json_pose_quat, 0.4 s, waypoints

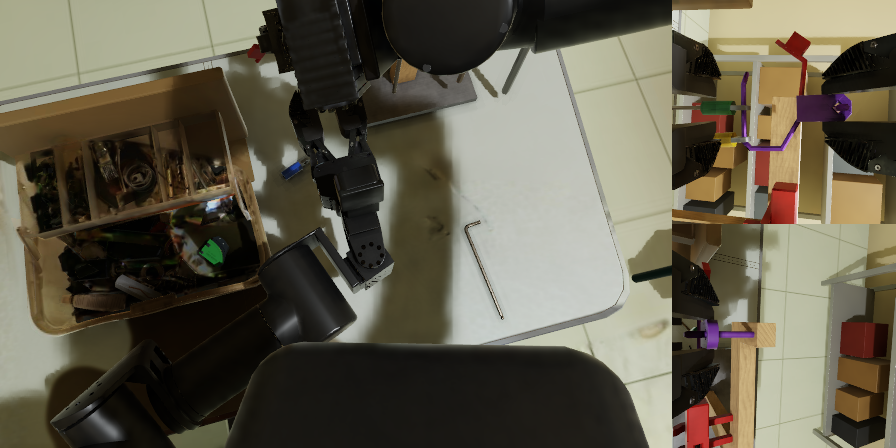R 512 -24 266, 61 -4 -79, 3 -100 7, 26. L 489 -31 149, 100 4 -3, 4 -100 4, 23. Camera 156 24 780, 23 -5 -97, -23 -97 0
{"right": {"position": [0.512, -0.024, 0.266], "rotation": [0.028, 0.947, 0.023, 0.319], "gripper": 0.026}, "left": {"position": [0.489, -0.031, 0.149], "rotation": [0.001, -0.717, -0.030, -0.696], "gripper": 0.023}}

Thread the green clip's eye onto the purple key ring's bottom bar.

{"right": {"rotation": [0.029, 0.947, 0.024, 0.320], "gripper": 0.000}, "left": {"position": [0.471, -0.031, 0.148], "rotation": [0.004, -0.718, -0.027, -0.696], "gripper": 0.024}}
